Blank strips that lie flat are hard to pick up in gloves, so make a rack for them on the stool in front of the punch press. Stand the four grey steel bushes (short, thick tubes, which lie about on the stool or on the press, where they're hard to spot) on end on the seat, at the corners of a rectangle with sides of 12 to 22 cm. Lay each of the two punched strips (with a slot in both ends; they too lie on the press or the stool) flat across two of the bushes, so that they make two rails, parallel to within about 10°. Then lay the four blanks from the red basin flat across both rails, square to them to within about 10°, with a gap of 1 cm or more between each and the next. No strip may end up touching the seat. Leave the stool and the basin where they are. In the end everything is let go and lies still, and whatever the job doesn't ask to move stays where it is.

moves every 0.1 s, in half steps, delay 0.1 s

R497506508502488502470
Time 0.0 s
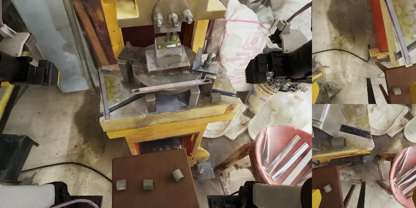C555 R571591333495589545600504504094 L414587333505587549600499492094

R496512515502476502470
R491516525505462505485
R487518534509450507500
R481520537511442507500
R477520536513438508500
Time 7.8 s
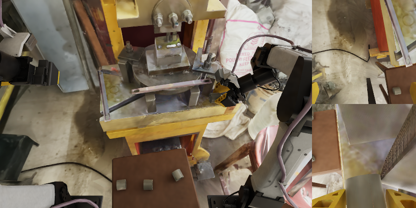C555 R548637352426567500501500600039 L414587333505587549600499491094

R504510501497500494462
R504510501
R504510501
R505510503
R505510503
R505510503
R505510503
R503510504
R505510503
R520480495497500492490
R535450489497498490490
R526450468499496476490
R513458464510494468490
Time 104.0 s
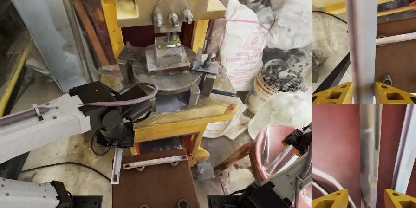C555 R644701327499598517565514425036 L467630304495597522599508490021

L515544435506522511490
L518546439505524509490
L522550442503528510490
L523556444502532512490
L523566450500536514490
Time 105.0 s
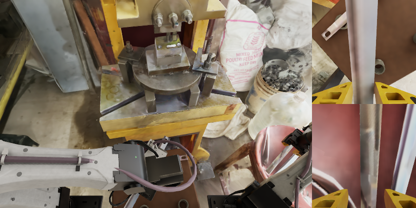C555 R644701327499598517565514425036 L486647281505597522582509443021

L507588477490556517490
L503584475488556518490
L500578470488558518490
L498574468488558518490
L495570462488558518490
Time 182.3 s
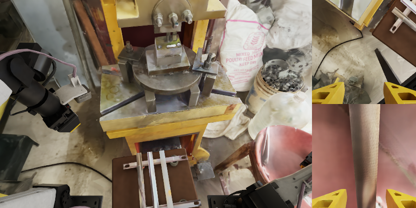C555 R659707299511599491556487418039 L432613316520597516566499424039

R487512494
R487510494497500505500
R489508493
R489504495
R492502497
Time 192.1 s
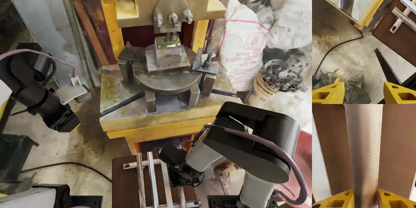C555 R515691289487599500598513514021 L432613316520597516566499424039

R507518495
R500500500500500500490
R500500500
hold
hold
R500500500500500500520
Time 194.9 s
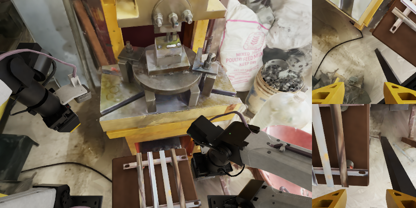C555 R533657289489599501598511516039 L432613316520597516566499424039

R489486506
R491488505
R496494503
hold
hold
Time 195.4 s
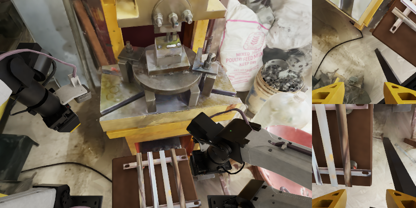C555 R532655290487599501598513515039 L432613316520597516566499424039

hold
hold
hold
hold
hold
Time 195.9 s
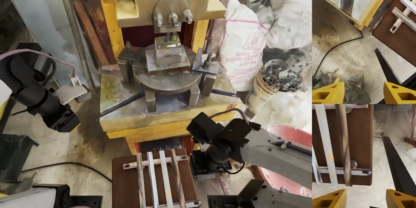C555 R532655290487599501598513515039 L432613316520597516566499424039

hold
hold
hold
hold
hold
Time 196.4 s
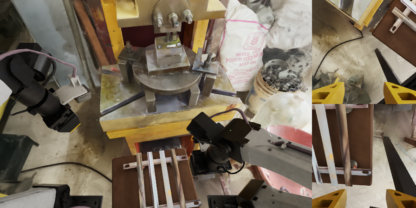C555 R532655290487599501598513515039 L432613316520597516566499424039

hold
hold
hold
hold
hold
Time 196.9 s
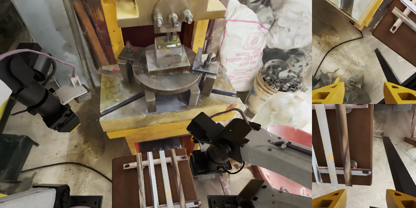C555 R532655290487599501598513515039 L432613316520597516566499424039

done
